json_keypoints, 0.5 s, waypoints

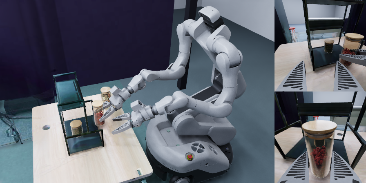R 688 -12 87, 87 21 -44, 23 -97 -1, 75. L 627 153 127, 86 -26 -43, -29 -96 -1, 98. Base. Camera 843 1191 1084, -27 -78 -56, -95 32 0
{"right": {"points": [583.3, -37.0, 140.0, 677.0, 34.0, 87.0, 698.7, -58.1, 86.4]}, "left": {"points": [522.9, 184.5, 178.7, 609.6, 97.2, 126.5, 643.7, 209.7, 127.5]}, "base": [0.0, 0.0, 0.000]}

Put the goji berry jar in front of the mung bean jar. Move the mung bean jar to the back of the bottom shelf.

{"right": {"points": [648.2, 9.9, 131.5, 744.4, 76.0, 78.7, 762.6, -12.1, 78.1]}, "left": {"points": [506.1, 221.6, 183.2, 590.4, 132.6, 129.4, 627.0, 245.7, 131.0]}, "base": [-0.3, -0.1, 0.001]}
